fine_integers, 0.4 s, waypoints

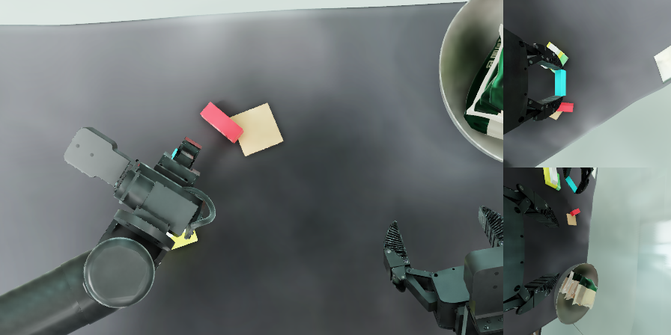R 268 -235 210, 81 9 -58, 13 -99 2, 105. L 359 109 87, 32 1 -95, 78 -57 26, 66. Camera 153 6 1215, 18 -1 -98, -5 -100 0
26838,-23486,20998,-27532,-1904,-14227,10520,35864,10932,8695,26326,13741,4392,6633

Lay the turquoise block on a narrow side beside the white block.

26838,-23486,20998,-27532,-1904,-14227,10520,29653,10954,8875,28429,9823,10110,5612
